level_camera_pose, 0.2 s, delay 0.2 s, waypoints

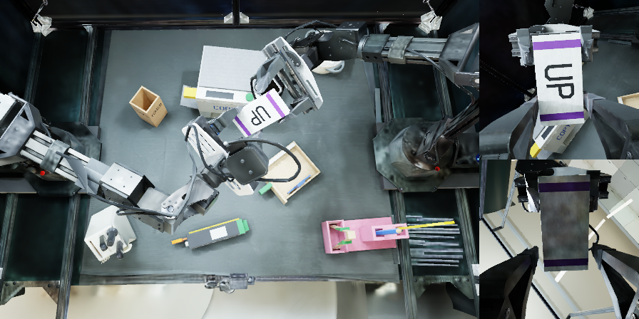R 57 538 237, -52 -36 -78, 60 49 -63, 57. L 15 562 216, 54 33 77, 60 49 -63, 47. Camera 906, 0 97 25, 100 0 0
R514635309448464422560549437057 L504641304554533577560549437047

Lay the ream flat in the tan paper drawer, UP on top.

R522640321446465423560549436038 L504641304554534577560549437004
